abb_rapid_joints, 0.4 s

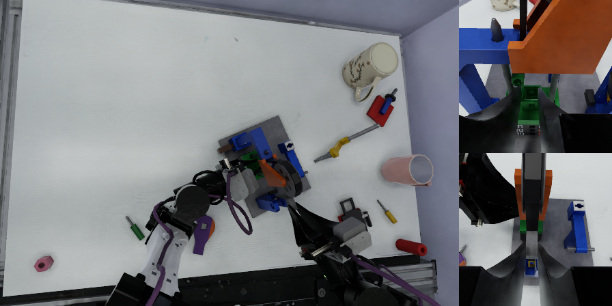R joints 61 62 39 1 35 11, 244 -60 192, 87 38 -30, 41 -91 4, 12. L joints -30 110 37 75 36 -1, 341 -6 113, 40 -91 3, -91 -40 -1, 18. Camera 297 199 700, 12 -23 -97, -2 -97 23
T_ROB_R: MoveAbsJ [60.6,62.4,39.3,1.4,35.2,10.6], vmax, fine, tool0;
T_ROB_R: g_MoveTo 11.6;
T_ROB_L: MoveAbsJ [-29.9,110.0,37.1,74.5,36.2,-1.0], vmax, fine, tool0;
T_ROB_L: g_MoveTo 18.0;

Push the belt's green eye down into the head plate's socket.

T_ROB_R: MoveAbsJ [60.6,61.2,39.9,5.0,35.8,9.1], vmax, fine, tool0;
T_ROB_R: g_MoveTo 0.0;
T_ROB_L: MoveAbsJ [-29.2,109.2,36.6,74.2,37.9,-1.2], vmax, fine, tool0;
T_ROB_L: g_MoveTo 17.6;
